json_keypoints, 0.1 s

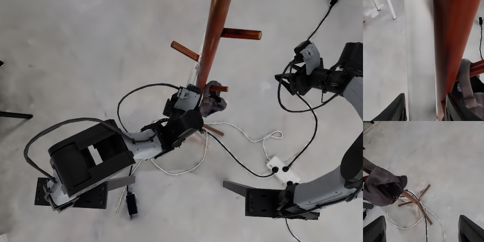R 396 -316 1044, 43 57 -70, 70 -70 -14, 67. L 321 -18 999, 84 -19 -50, -28 -95 -10, 38. Camera 87 -11 1833, 17 1 -98, 5 -100 0
{"right": {"points": [344.2, -384.5, 1128.3, 365.8, -285.6, 1050.6, 426.1, -346.4, 1038.1]}, "left": {"points": [219.8, 5.6, 1059.1, 313.0, -45.0, 996.1, 329.2, 9.9, 1002.1]}}

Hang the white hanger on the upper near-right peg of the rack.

{"right": {"points": [331.1, -365.1, 1097.2, 346.7, -263.2, 1022.3, 412.7, -317.5, 1011.6]}, "left": {"points": [221.2, 4.0, 1057.8, 315.0, -44.6, 995.2, 329.9, 5.7, 1000.7]}}
